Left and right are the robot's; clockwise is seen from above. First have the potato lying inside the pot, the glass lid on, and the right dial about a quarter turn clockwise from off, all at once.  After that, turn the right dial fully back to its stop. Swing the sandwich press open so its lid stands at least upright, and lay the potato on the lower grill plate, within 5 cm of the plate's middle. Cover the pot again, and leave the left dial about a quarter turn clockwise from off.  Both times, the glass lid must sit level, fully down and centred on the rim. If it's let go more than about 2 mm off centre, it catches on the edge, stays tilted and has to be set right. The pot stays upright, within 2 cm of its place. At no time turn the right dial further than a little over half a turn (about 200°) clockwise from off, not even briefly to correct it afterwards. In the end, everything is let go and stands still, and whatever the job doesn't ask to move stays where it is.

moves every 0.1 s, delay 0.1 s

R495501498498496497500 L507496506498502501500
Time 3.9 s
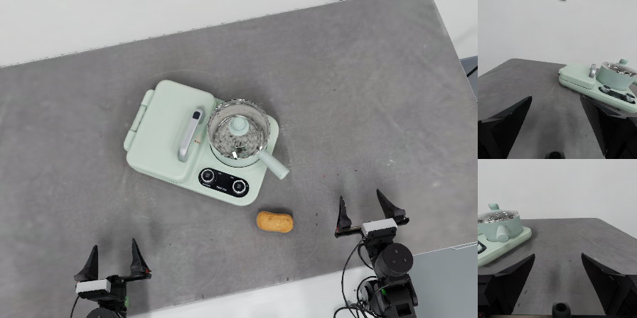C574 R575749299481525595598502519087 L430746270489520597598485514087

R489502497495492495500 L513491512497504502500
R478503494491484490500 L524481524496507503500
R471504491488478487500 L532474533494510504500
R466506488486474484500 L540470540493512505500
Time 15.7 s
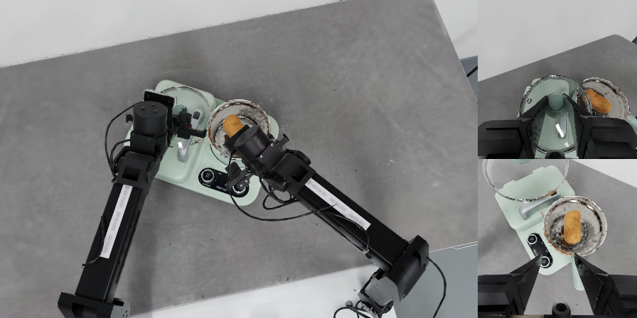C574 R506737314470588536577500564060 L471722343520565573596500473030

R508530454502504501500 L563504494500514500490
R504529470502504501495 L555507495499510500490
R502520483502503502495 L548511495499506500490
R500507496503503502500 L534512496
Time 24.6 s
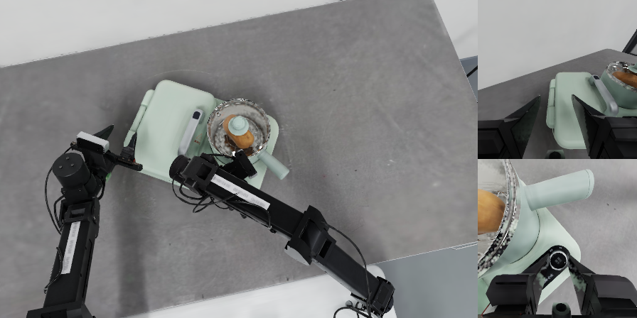C574 R504763306537591519550498413033 L434736336530539587595500468055

hold
R499500501501493501490
R499500501501486501490
R498501501500478501490
R498500501499472500490
R498500501498470500490
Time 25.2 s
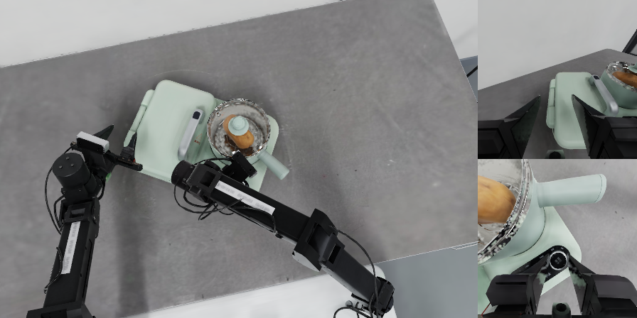C574 R503763306532591527566499425033 L434736336530539587595500468055

R498501501498469500490
R498501501498468500490
R498500501498468500490
R498500501498467499490
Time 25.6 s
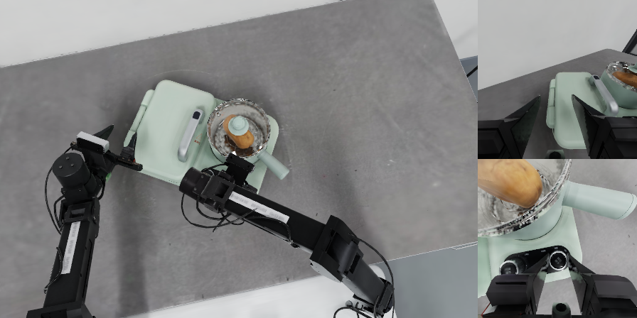C574 R503763307520591537589499454033 L434736336530539587595500468055

R498501500498467499490
R498501500498467499490
R498501500498467499490
R498501500498466499490
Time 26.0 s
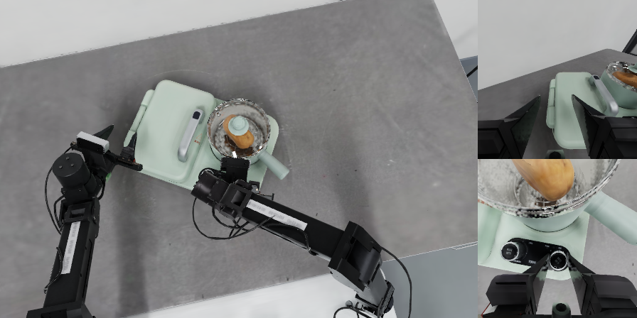C574 R503763307505591542599499490033 L434736336530539587595500468055

R498501500498466499490
R498501499498466499490
R499500499498466499490
R499501499499471499490 L508501498
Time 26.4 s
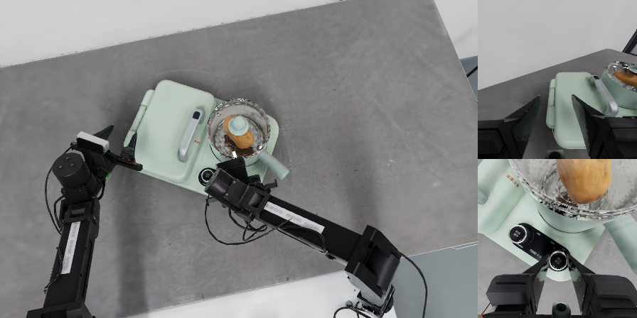C574 R502763307489591539596499528033 L434736336530539587595500468055

R499501499499477500490 L516502497
R500500499499486500490 L532502495
R500500499499493500490 L542503494
R500501499499496500518 L551503493501499500495
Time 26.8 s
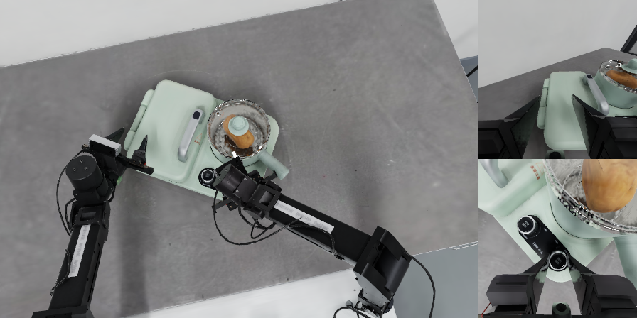C574 R502763307481591536588499548033 L443737334531539587594500467055

R500501499499496500518 L554504492501498500495
R503491496499496500515 L551507494501498500495
R506480491 L546510498
R515462485501494501500 L528515506500497499500
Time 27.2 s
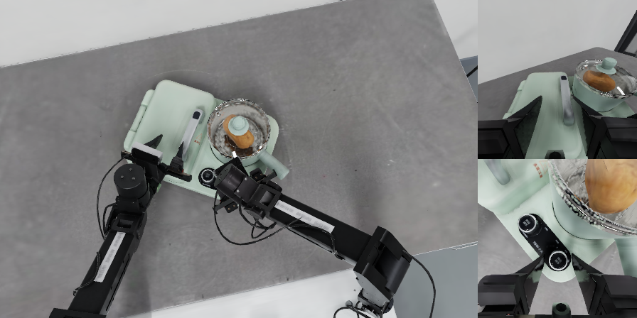C574 R502762306481592535586499551049 L464740330532539586594501465049

R522450480503490503500 L515518511
R529447478505483504510 L504516513
R532450477505479505510 L504514511
R527463482504481503508 L502506507
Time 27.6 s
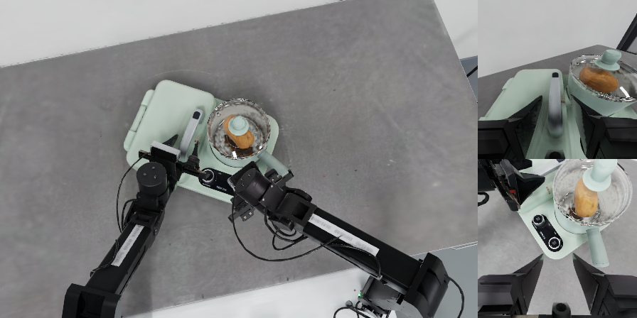C574 R510744300470588537579500562056 L470747334531540586594500466049

R519473486503485502500 L501501503
R510489491501491500500 L500498501501499500460
R505496494500496500500 L500499501501499500460
R502500496 L500500501501499500466
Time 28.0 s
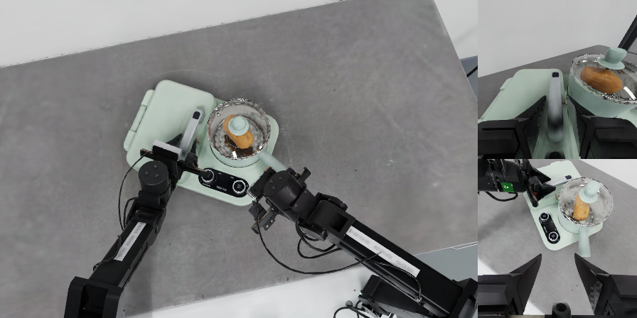C574 R516735297463585537569498573061 L471748335531539587594500467029

R501498497 L501499501501499500478
R501497497 L501499500501500500478
R501497497 L501499500500500500478
R500498497
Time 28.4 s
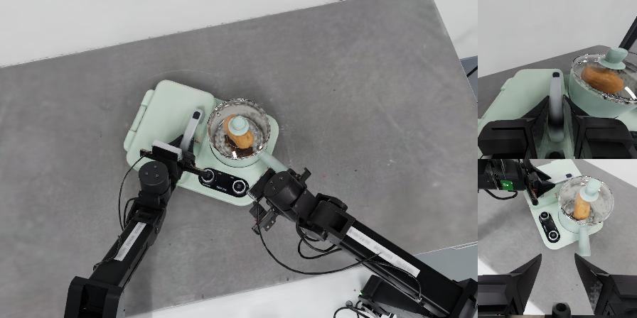C574 R517735297463585537568498573061 L471748335530539587594500467023

hold
hold
hold
hold
hold
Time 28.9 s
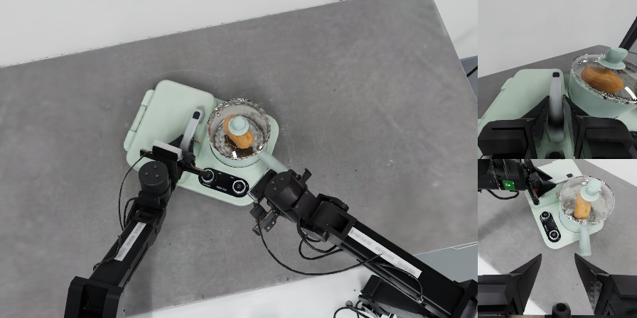C574 R517735296463586536568499573061 L471748335530539587594500467023

L498491501498500494490
L494482502496500488490
L487470505494500478490
L482462507493499472490
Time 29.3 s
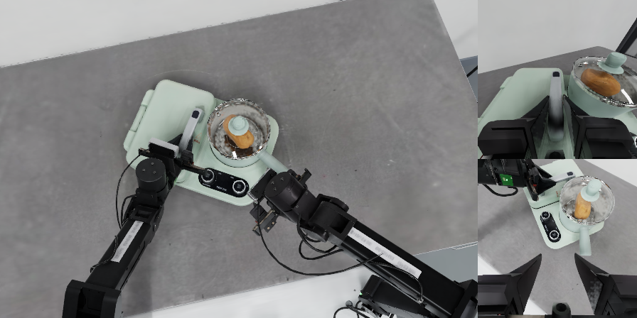C574 R517735296463586536568499573061 L470745335533541585594492467023

L477460509492499470490
L474462510491499469490
L470464511491499469490
L468467512491498469490
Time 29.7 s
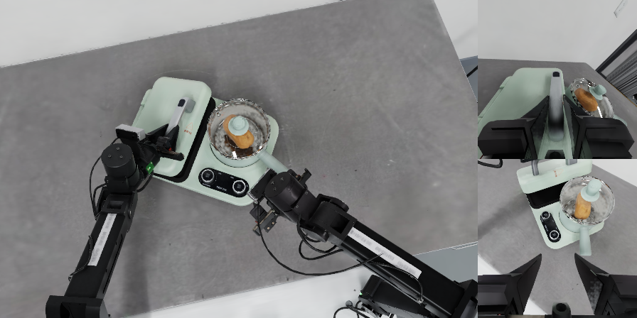C574 R517735296463586536568499573061 L462733338547536580585456470023

L466472512491498470490
L464475513491498470490
L462479514491498471490
L460482514490498471490
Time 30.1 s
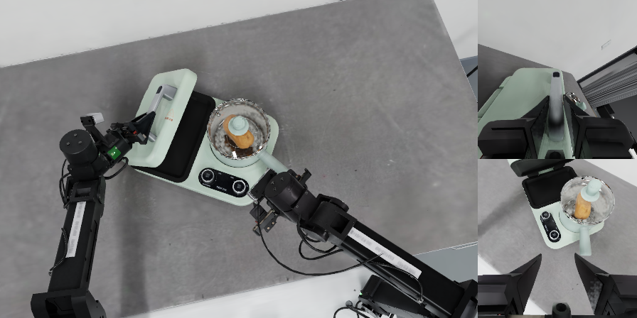C574 R517735296463586536568499573061 L450724342558527577563426478023

L459487515490498471490
L459491515490498471490
L459496515490498471490
L459499515490498471490
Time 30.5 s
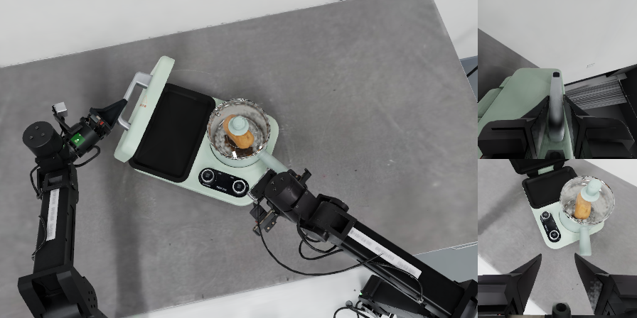C574 R517735296463586536568499573061 L435720347565514574532406489023

L460504515489498472490
L460508514489498472490
L468509512491498477490
L475509509493498481490
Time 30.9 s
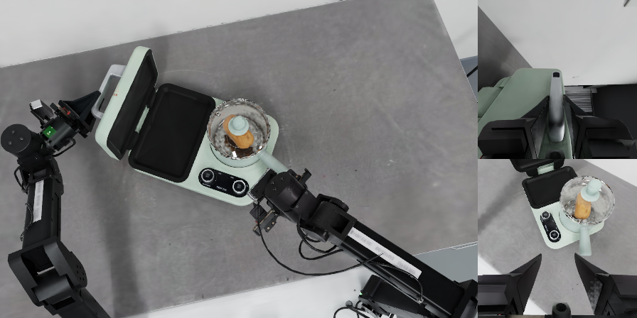C574 R517735296463586536568499573061 L421722352568500574499400501023

L485506505495498489490
L493503503497498495490
L497501501498498498528
L497501501498499498528
